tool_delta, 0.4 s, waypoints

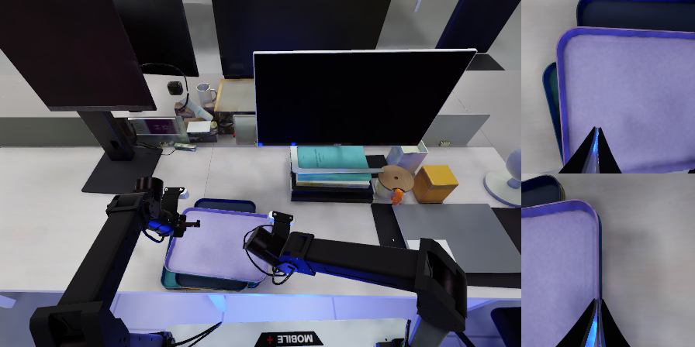R 11 742 312, -16 84 52, 96 25 -12, 3. L -243 693 347, 18 95 27, 98 -15 -12, 0. Camera 826, -2 78 62, 100 2 0

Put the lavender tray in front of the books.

R509498485500500500497 L500500500500500500500
